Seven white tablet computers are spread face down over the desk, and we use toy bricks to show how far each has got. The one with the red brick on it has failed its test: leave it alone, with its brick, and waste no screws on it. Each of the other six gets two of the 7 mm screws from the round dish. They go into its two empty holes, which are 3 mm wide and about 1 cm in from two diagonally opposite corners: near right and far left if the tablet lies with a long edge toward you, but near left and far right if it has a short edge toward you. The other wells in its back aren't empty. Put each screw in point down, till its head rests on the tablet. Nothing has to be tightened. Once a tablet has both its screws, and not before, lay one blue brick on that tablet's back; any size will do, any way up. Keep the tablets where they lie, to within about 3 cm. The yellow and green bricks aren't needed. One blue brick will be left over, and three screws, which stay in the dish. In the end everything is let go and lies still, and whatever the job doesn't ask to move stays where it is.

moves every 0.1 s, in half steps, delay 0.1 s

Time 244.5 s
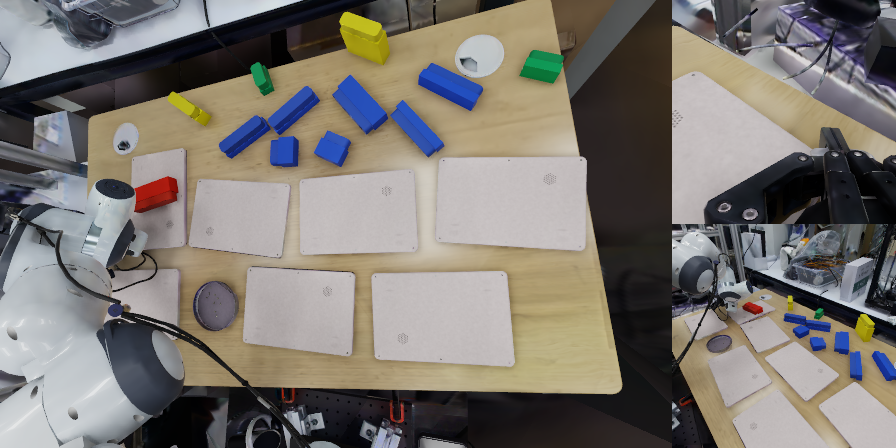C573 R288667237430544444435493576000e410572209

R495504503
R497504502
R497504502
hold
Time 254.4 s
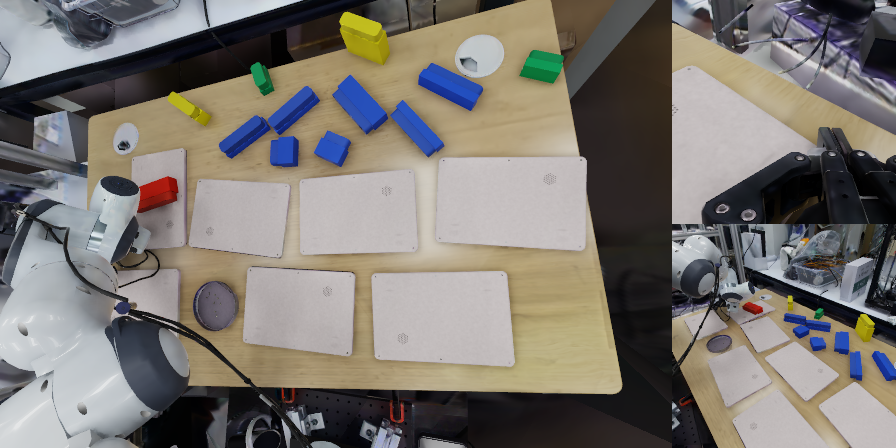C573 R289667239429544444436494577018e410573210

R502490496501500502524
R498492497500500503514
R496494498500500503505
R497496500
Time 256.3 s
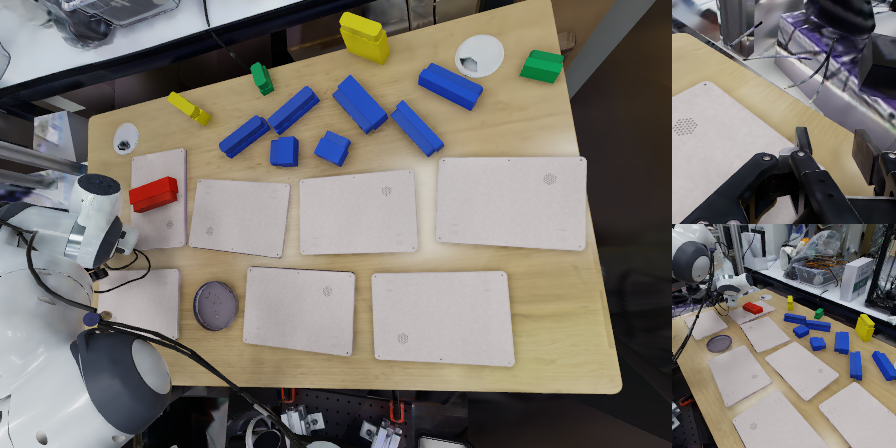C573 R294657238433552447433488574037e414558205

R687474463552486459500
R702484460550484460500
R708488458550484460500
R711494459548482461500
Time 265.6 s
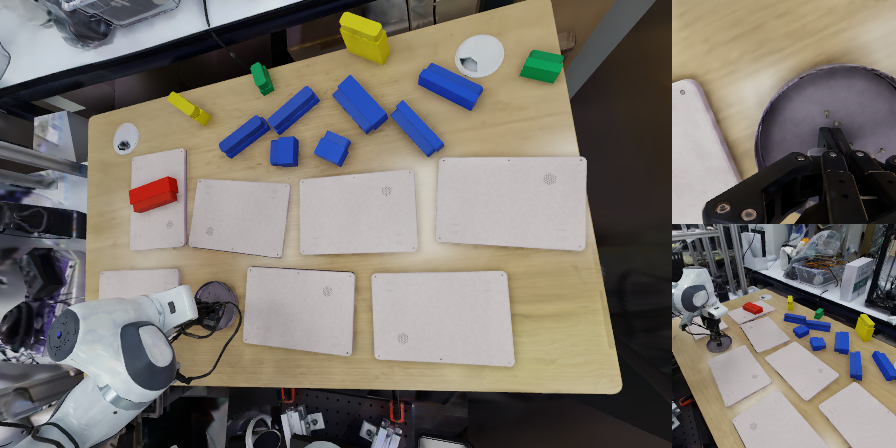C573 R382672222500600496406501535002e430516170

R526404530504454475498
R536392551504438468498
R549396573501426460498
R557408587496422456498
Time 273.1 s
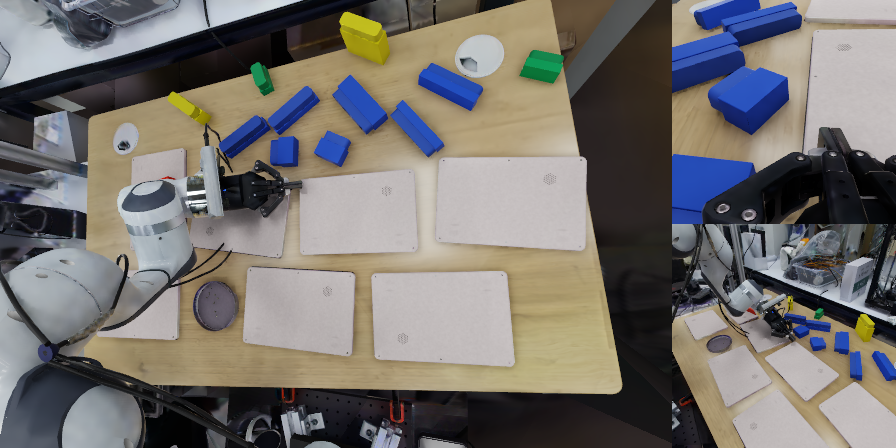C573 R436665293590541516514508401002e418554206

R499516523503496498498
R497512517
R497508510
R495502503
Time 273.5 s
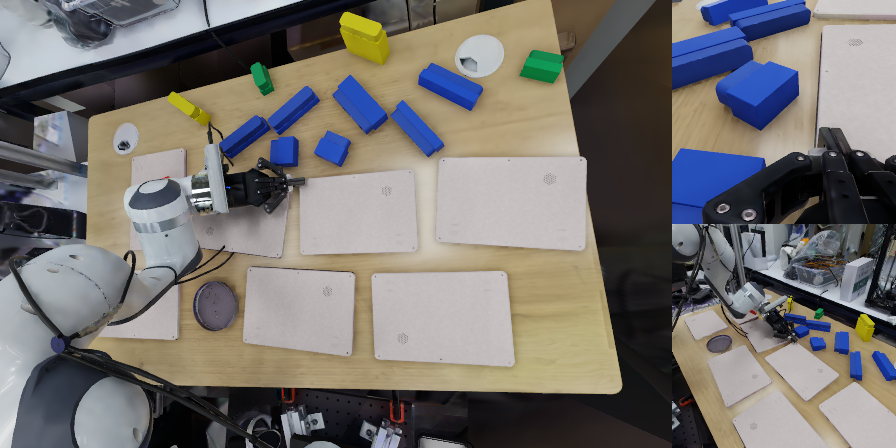C573 R436668295590541518516509402002e417556207

R496498501
R496498501
hold
hold
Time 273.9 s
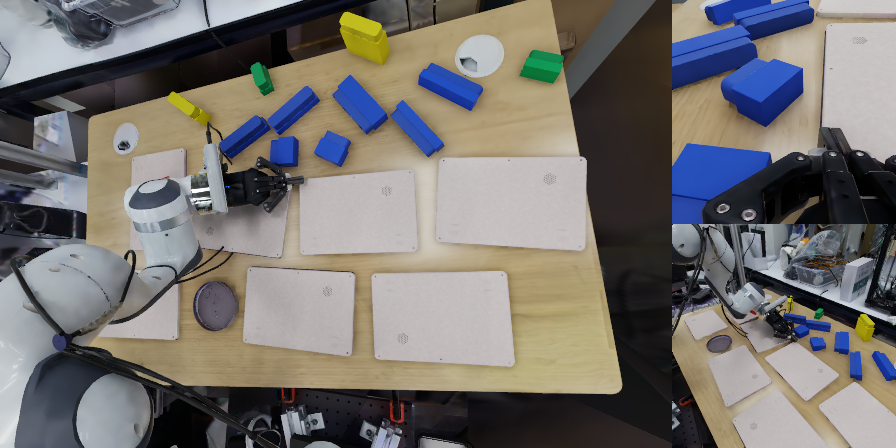C573 R435668296590540519516510402002e417557207

R505500497
R502502496
R502502496
R502502496
R500502497
R500502497
hold
R500502497
R500504497
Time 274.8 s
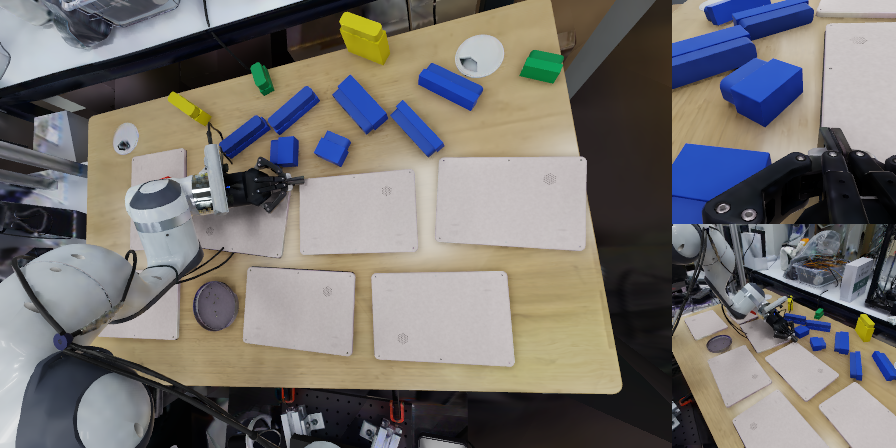C573 R435669295590540519516510402002e416557207

R499504498
hold
hold
hold
hold
hold
hold
R502502499
hold
hold
hold
R502502499
R499502498
hold
R499504498
hold
R500504500
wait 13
R499498498500500500514
R499494498500500500508
R498492497500500500514
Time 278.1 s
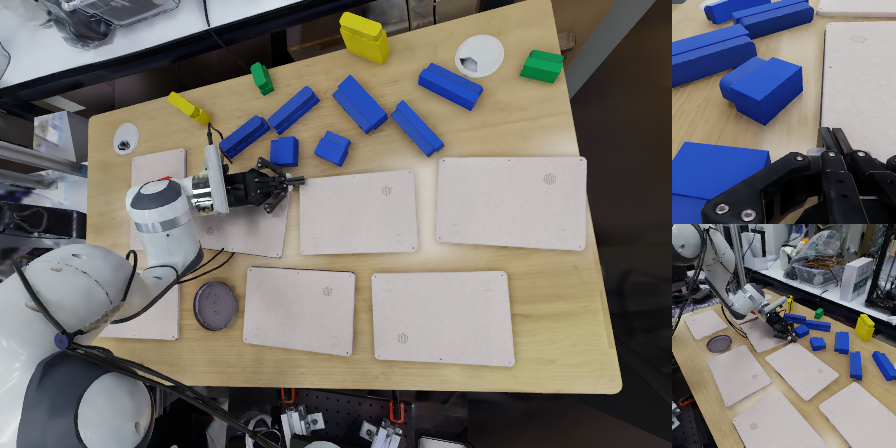C573 R435668296590540519516510402013e416557207

R495492493
R495492493500502500523
R494492492500502500522
R494492492500502500519
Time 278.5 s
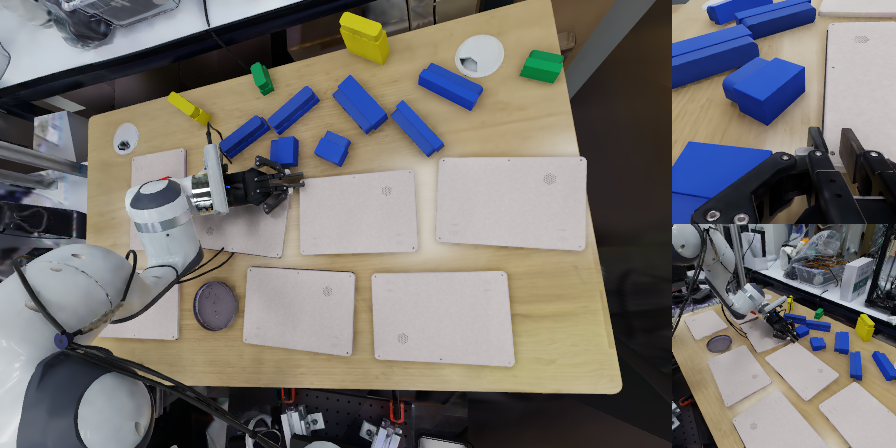C573 R435668296590540520517510402029e416557207

R496492491500502500512
R496492491
R496492491
R496492491
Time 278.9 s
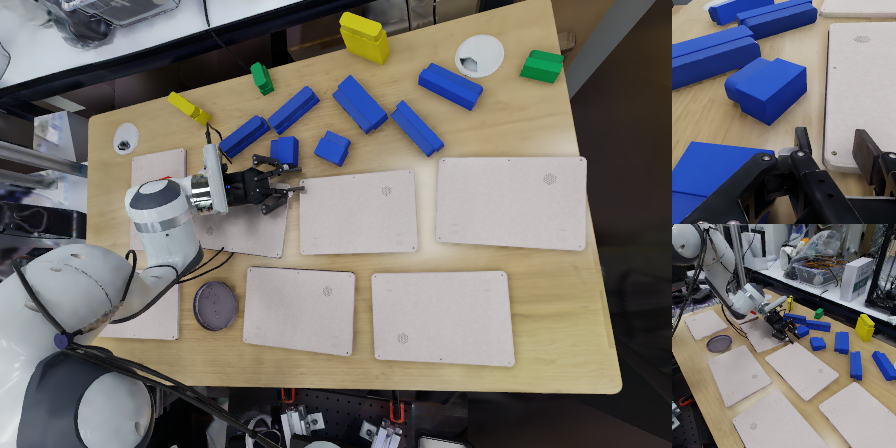C573 R435668296590540520517511402037e416557207

R496492491
R496492491
R496492491
R496492491
R498492494
R500492497
R503492500
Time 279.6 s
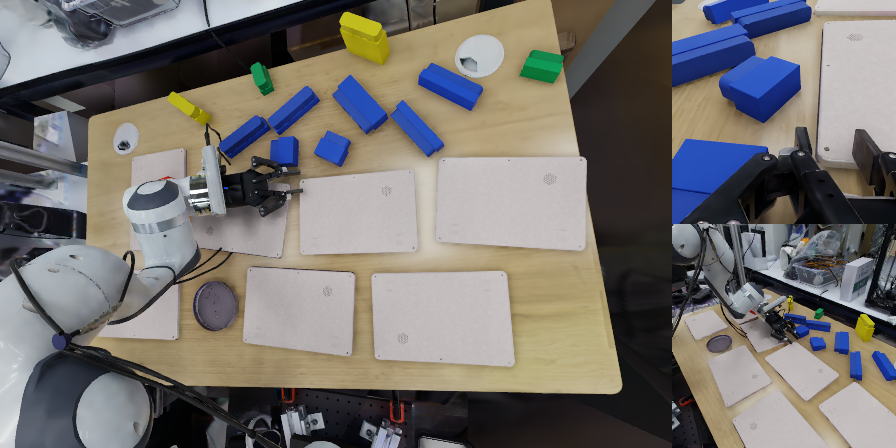C573 R434668295590540518515510402037e416557207

R504492502
R505492504
R505494504
R503494505
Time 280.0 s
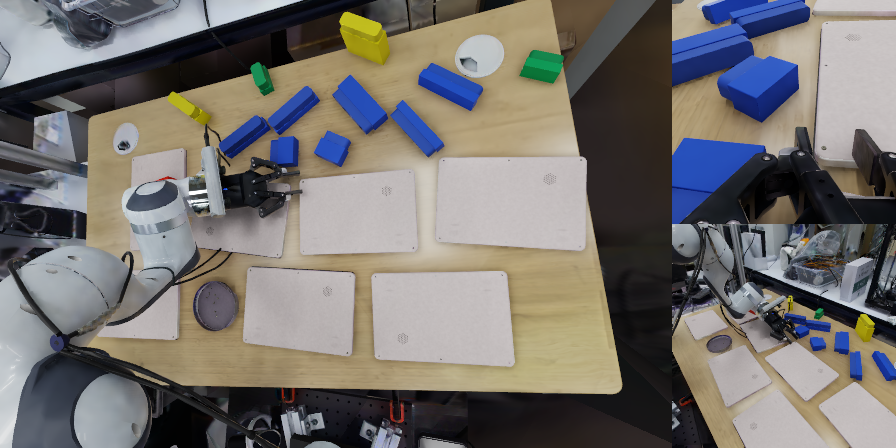C573 R434668294590540518515510402037e416556207

R503496505
R503498505
R505498504
R505500504
R503500505
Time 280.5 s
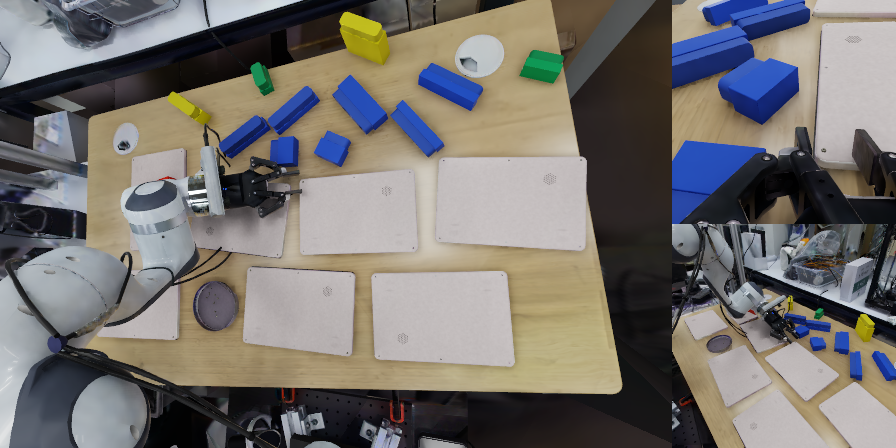C573 R434667294590540518515510402037e416556206

R503500505
R501500504
R501500504
hold
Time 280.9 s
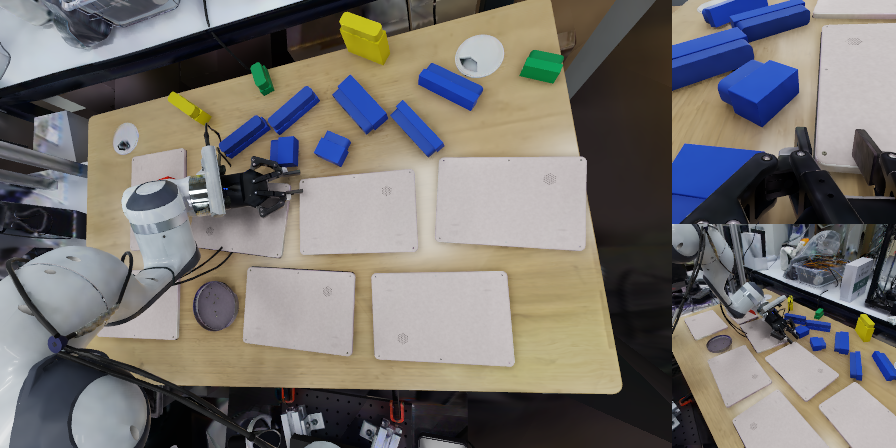C573 R435667295590540518515510402037e416556206

hold
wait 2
R498488501500500503500
R497476500
R487456485499502516500
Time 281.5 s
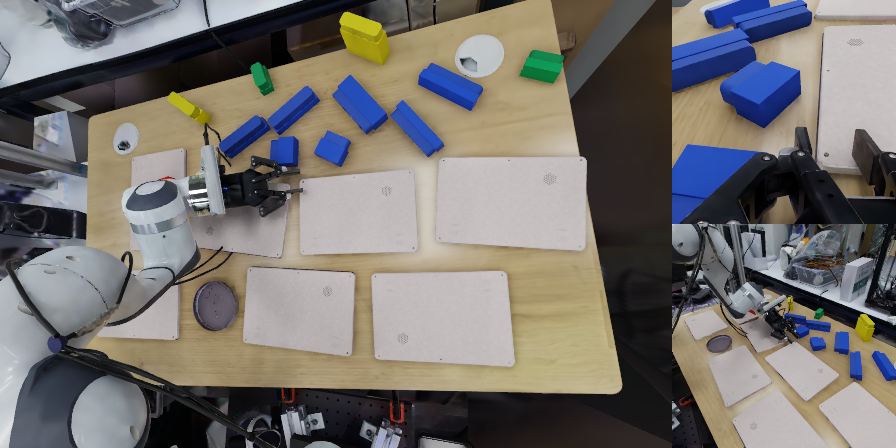C573 R434666295590540519516511402037e417553205

R478438469497502527500
R450436430494504543500
R429438396492504557500
R409450364489504564500
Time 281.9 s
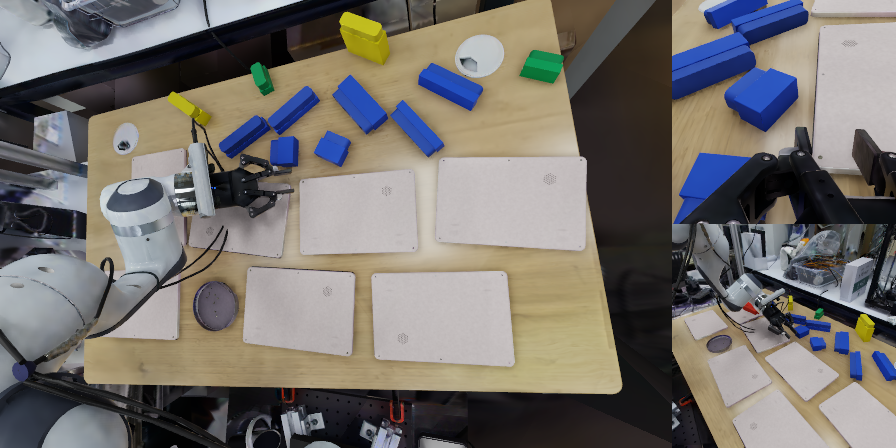C573 R429659291583553518512513402037e421544200

R399458343490504566500
R397472333489506564500
R397482330489506561500
R397492333491508560500
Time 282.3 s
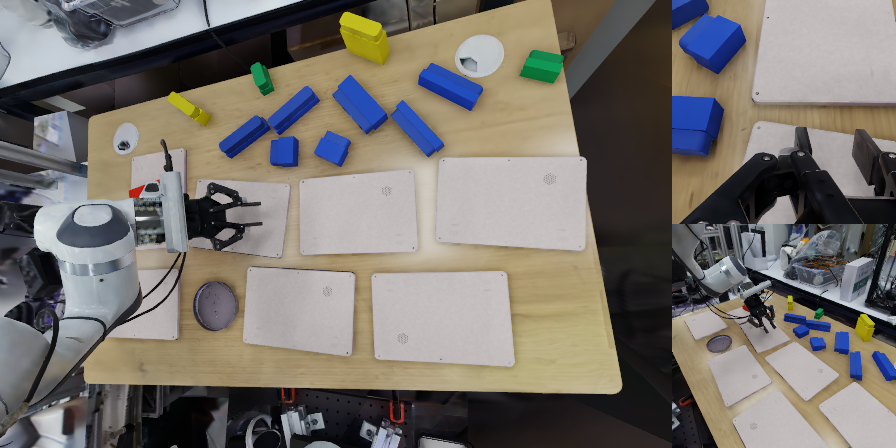C573 R410654266560579512505511401037e428526185

R396498336491508560500
R397504343491510560500
R398508349492510562500
R410514365493510559500
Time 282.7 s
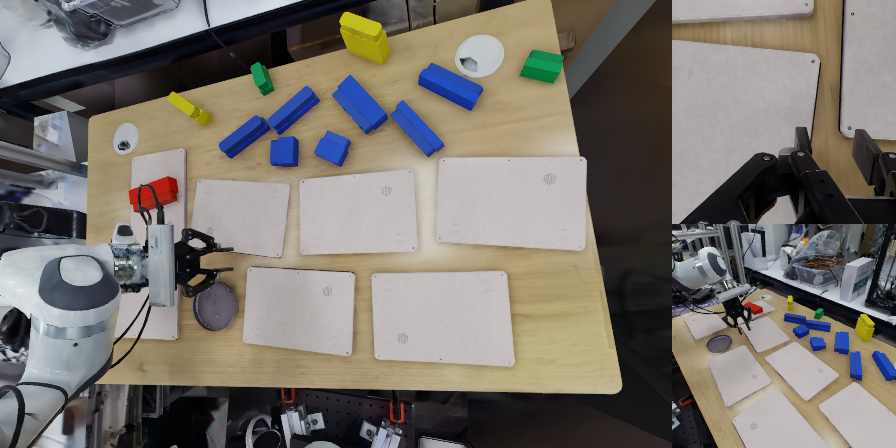C573 R393657243534594505497507400037e432517173

R421518382492508557500
R443522415492506547500
R460526443493506539500
R473526472498504528500
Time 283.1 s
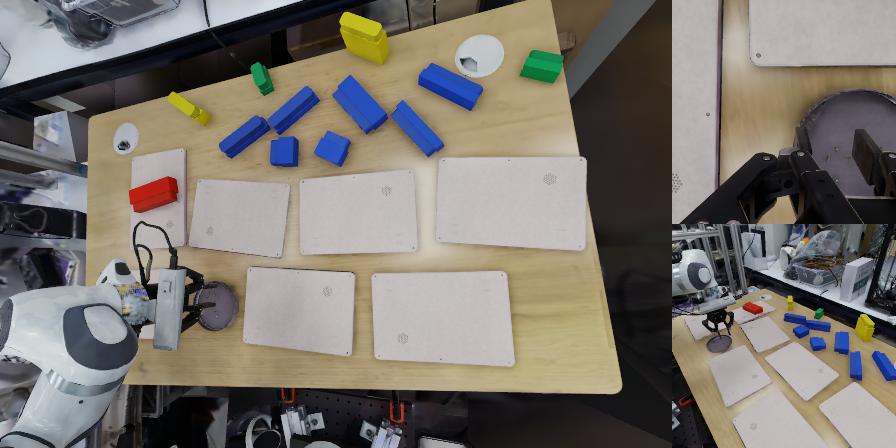C573 R385661229514599500492502400037e433514167

R480524489499502523500
R483520500499500516500
R483518504498500511500
R481514508497500510500
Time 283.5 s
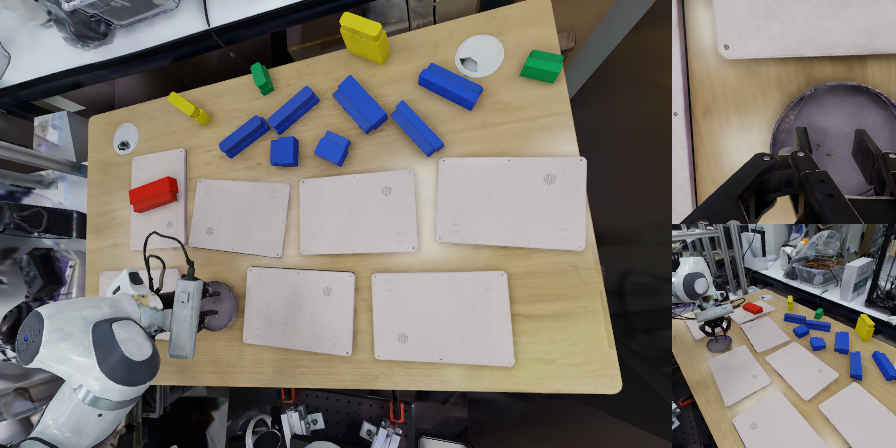C573 R385664226507600500490501400037e434514167

R480514509499498508500
R481510511499498508500
R481508511497498507500
R484506512499498506500
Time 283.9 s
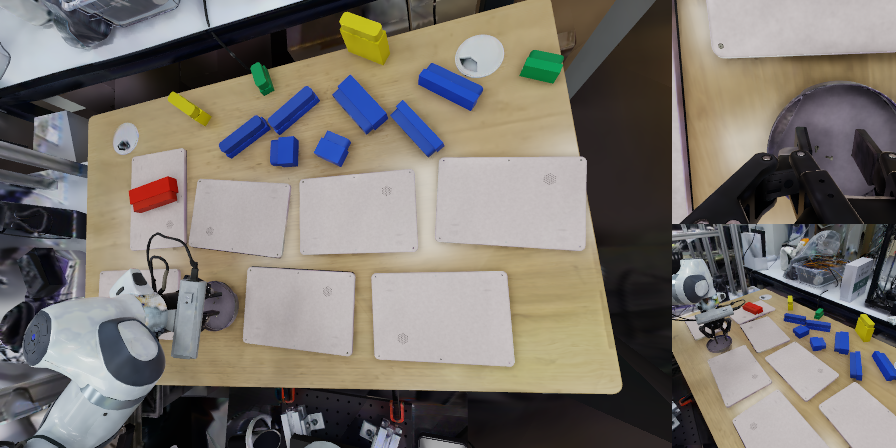C573 R385666226506600500490501400037e433515167

R482504513499498506500
R482504513499498506500
R482502513499498506500
R484502512
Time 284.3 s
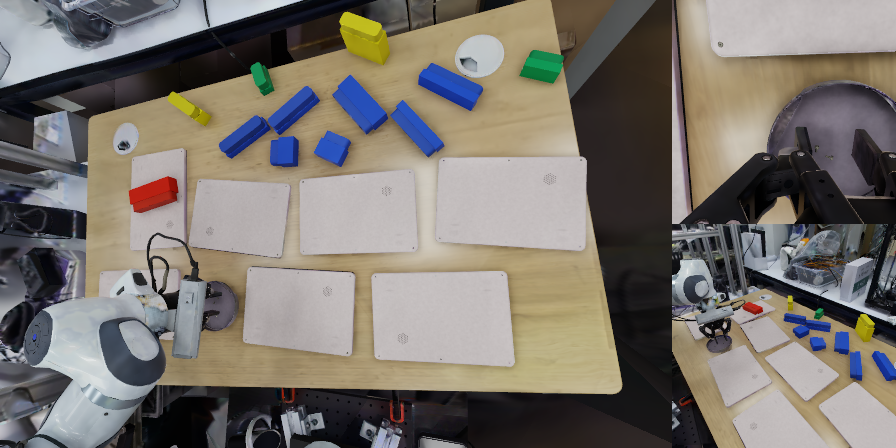C573 R384666226505600500491501400037e433515168

R487502509
R490502507
R492502503
hold
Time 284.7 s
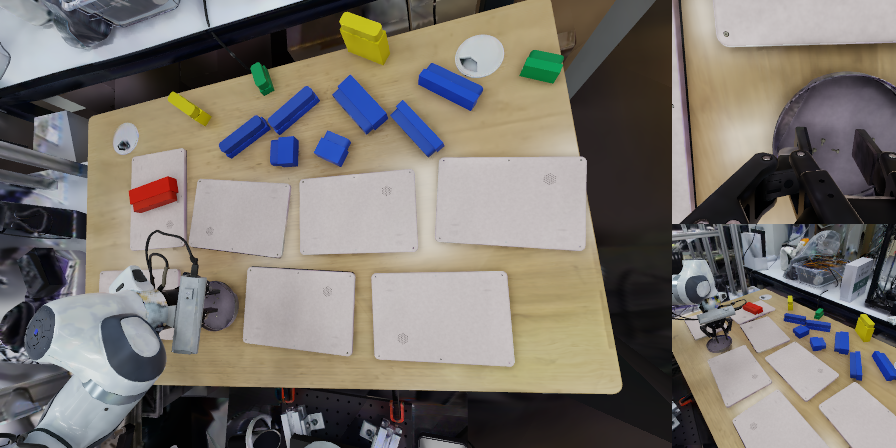C573 R382666227504600500491500400037e433515169

hold
hold
hold
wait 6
R502504499500500500479
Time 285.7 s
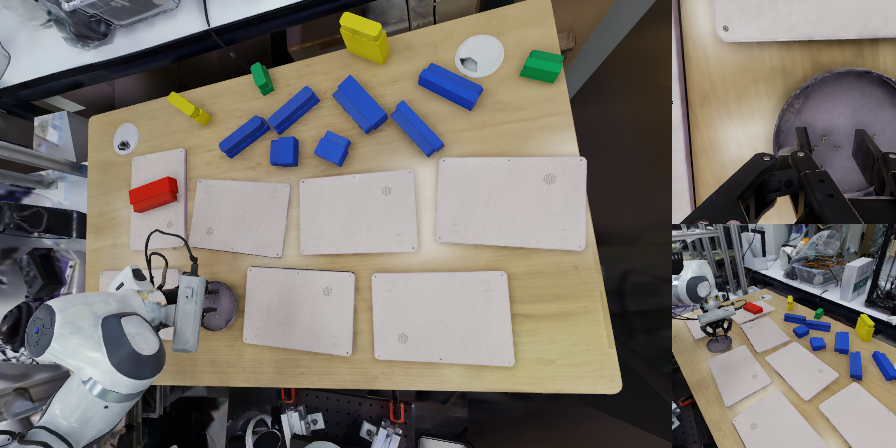C573 R382666227503600499491500400035e433516170

R503510500500500500479
R503514500500500500482
R503520500500500500492
R503522500
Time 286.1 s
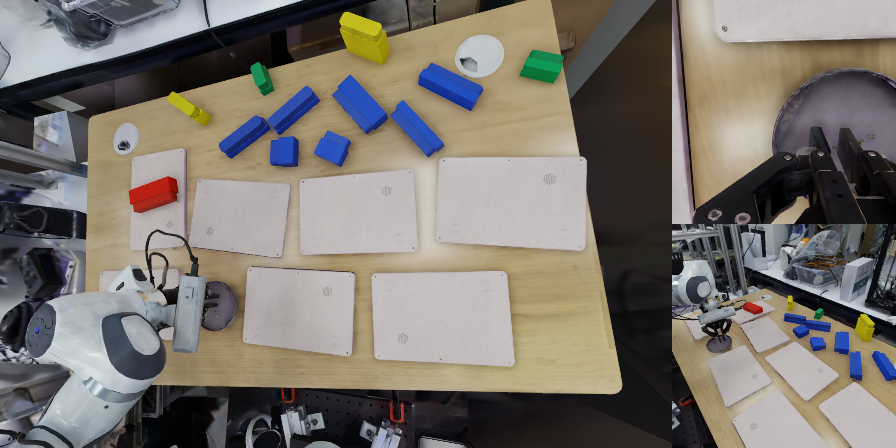C573 R382667227503600499491499400016e433516171

R502522503
R503520505
R503518505
R503516505
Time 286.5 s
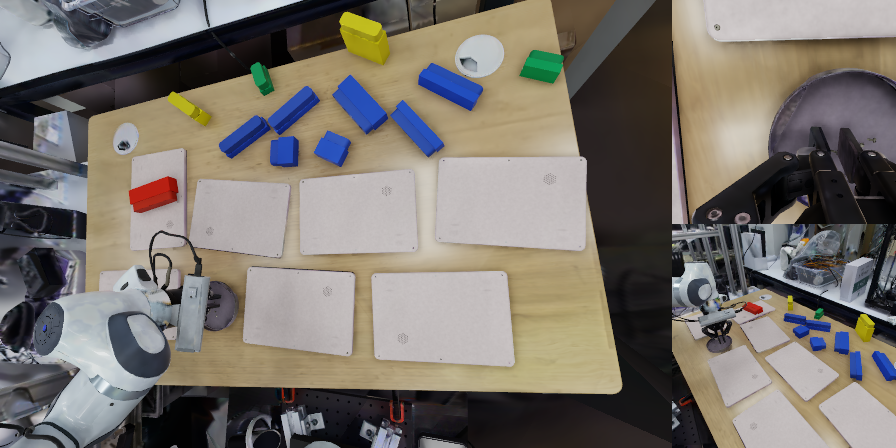C573 R382669227503600498491499400016e433517172

R502516506
R502514506
R502514506
R502512506
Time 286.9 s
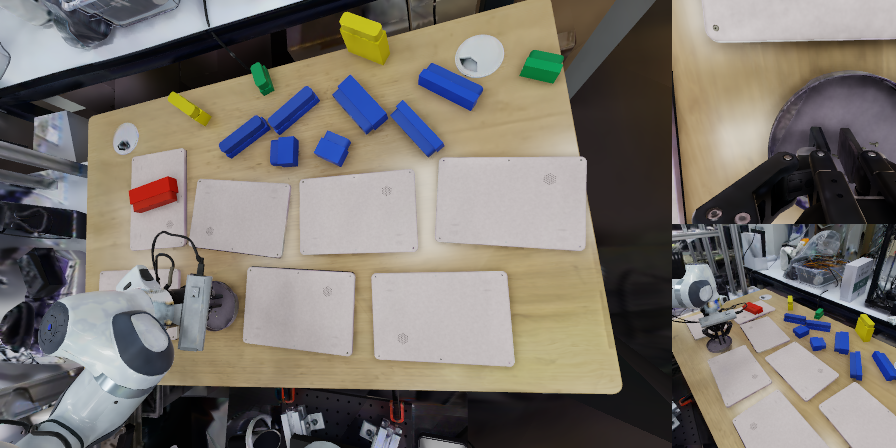C573 R382670227503600498492498400016e433517173

R499512506
R499510506
R499510506
R499510506
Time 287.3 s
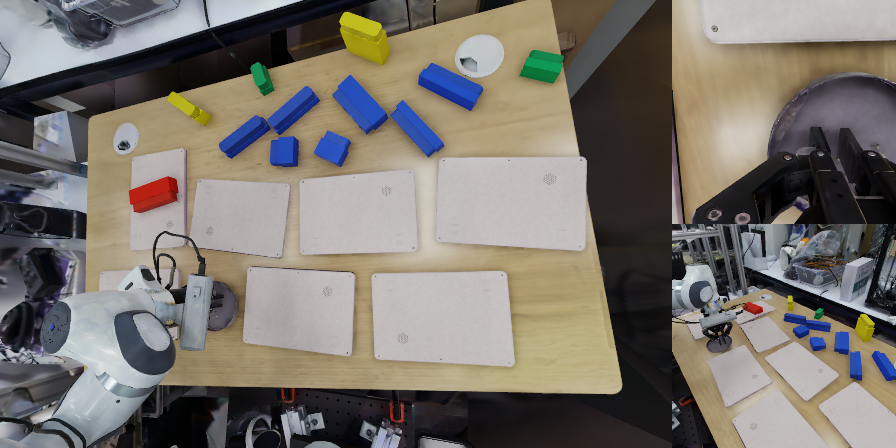C573 R382670227503600498492499400016e432517174

R499512506
R499512506502502499494
R498510504502502499494
R498506504
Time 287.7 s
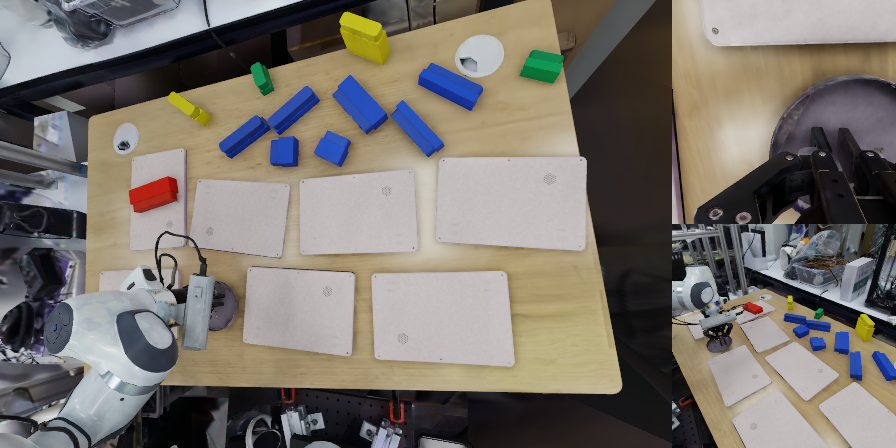C573 R383672227503600499491499400009e432518174

R497504502
R497502502
hold
hold
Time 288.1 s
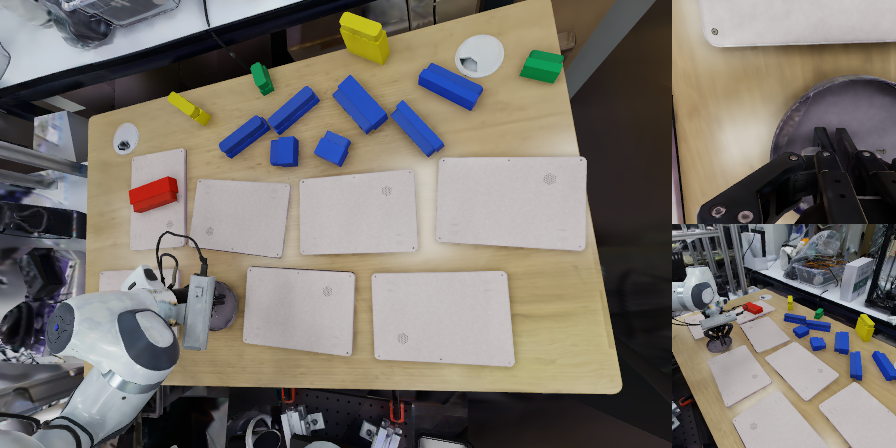C573 R383672227504600499491500400010e432518175

hold
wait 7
R497502502500500500490
R497502502500500500490
R498502501500500500493
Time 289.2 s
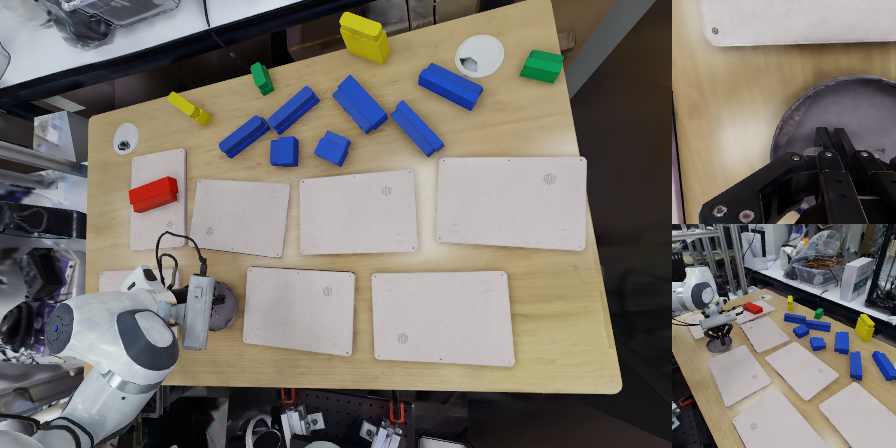C573 R382672227504600500491500400002e432518175

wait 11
R501490502
R501478502
R510454503493506497498
R516430506488512496498
R547408511479520491498
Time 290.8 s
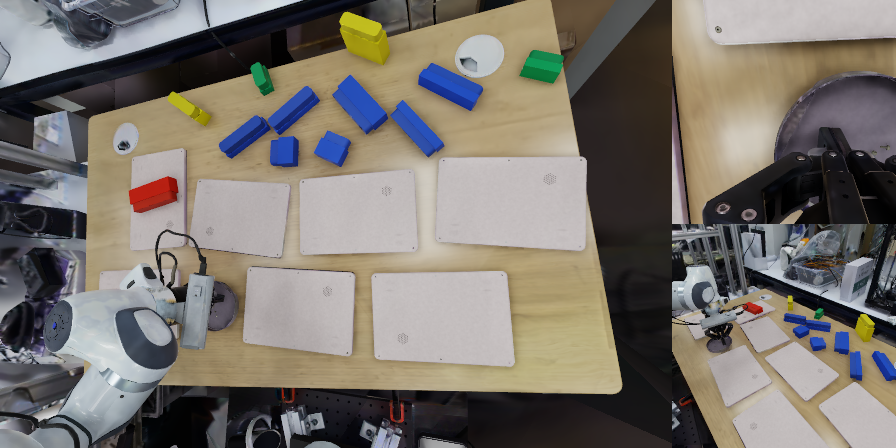C573 R383670228504600497487498401002e433517174

R572394515472526488498
R607398523467532484498
R626408526464534484498
R640426531463534482498
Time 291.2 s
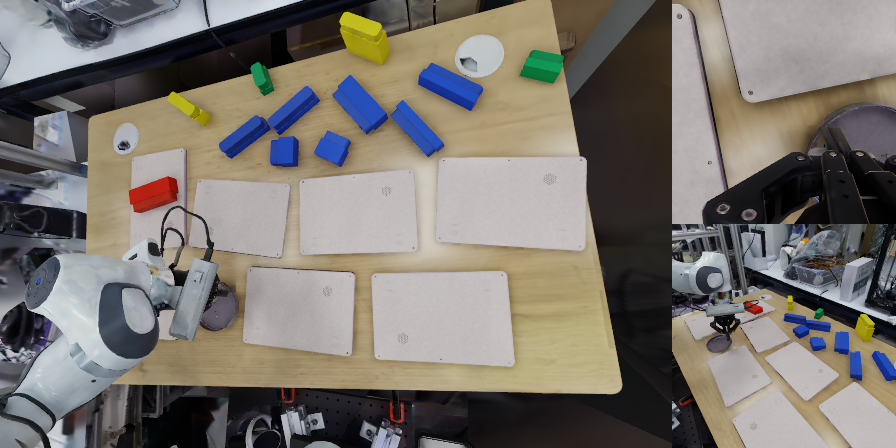C573 R401658235513597480467485407002e437515171

R642440532461536483498
R640452536461534483498
R638464540462532480498
R639474544463530479498
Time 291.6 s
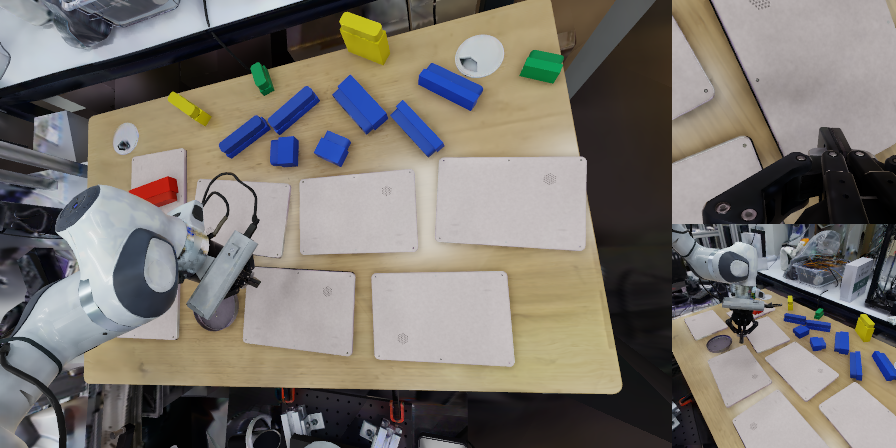C573 R423652241517592464449477417002e442517175

R639482548464530477498
R637486552464532474498
R634486555463532472498
R631490557465532471498
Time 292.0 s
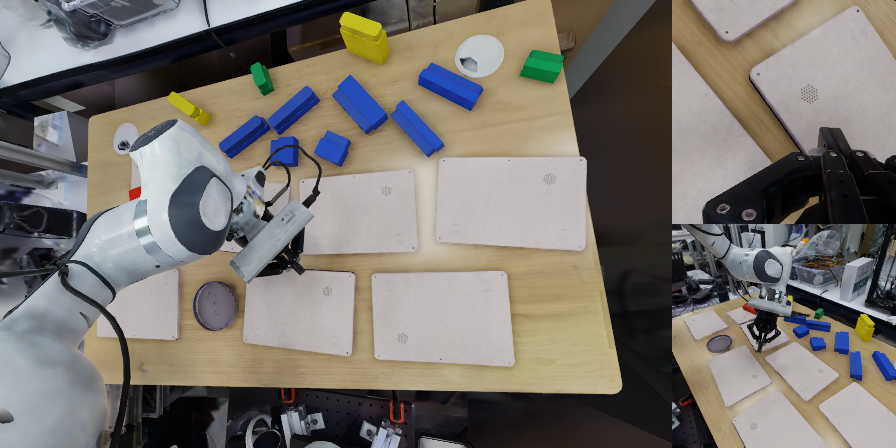C573 R452651249523580445431473433002e447526189

R626492560466530470498
R620496560467528467498
R616498560467528467498
R603504559467526467498
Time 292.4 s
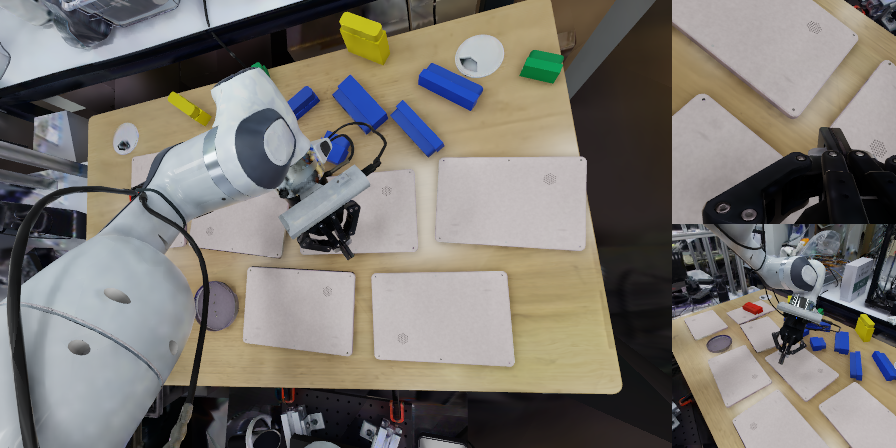C573 R473651255528568432419478446002e450538202

R593510559470526468498
R570516554472524471498
R551522547476520473498
R524520537481516479498
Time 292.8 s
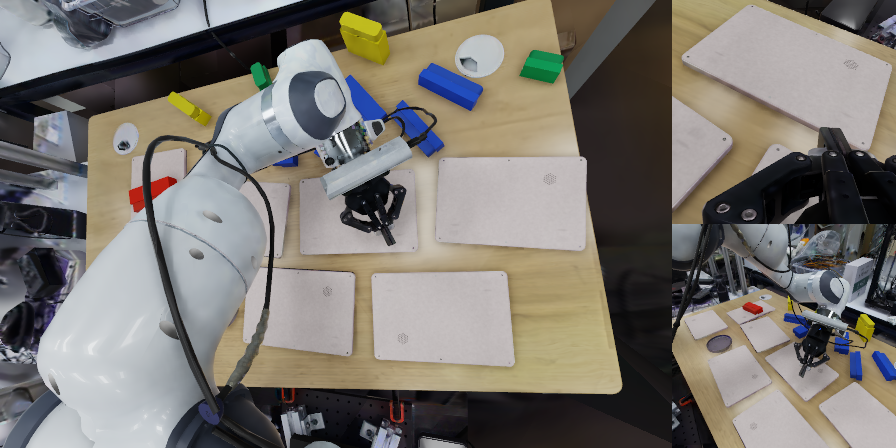C573 R491655262531550420410489458002e453560215

R506518530485514486498
R492510523490510492498
R484504519493508497498
R479498515496506501498
